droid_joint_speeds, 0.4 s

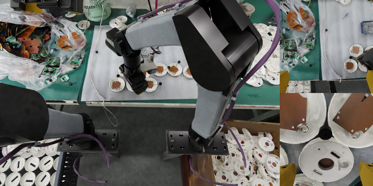R joints 45 108 68 -51 0 102, 229 40 237, -1 0 -100, -84 -54 1, 73. L joints 12 77 97 -82 7 11, 279 228 523, 48 -2 -88, -2 -100 1, 93. Camera -85 9 768, 45 1 -89, 2 -100 0

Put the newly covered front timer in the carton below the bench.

[-0.01, 0.03, -0.04, 0.07, 0.00, -0.01, 0.22, 0.00, 0.00, 0.00, 0.00, 0.00, 0.00, 0.00]
